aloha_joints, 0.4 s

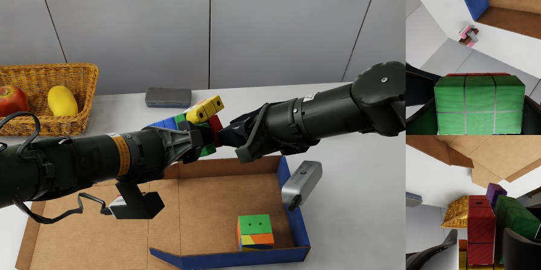R joints 33 84 -48 62 23 116, 282 -24 230, 35 69 -63, -76 60 23, 32. L joints -36 78 -36 62 -19 82, 282 43 218, 54 -70 -47, 35 69 -63, 71. Camera -85 41 652, 66 -3 -75, -5 -100 0
[-0.622, 1.361, -0.624, 1.088, -0.332, 1.428, 0.71, 0.578, 1.473, -0.844, 1.084, 0.408, 2.028, 0.32]

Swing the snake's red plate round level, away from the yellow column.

[-0.622, 1.361, -0.624, 1.088, -0.332, 1.428, 0.55, 0.581, 1.472, -0.861, 1.065, 0.404, 2.059, 0.32]
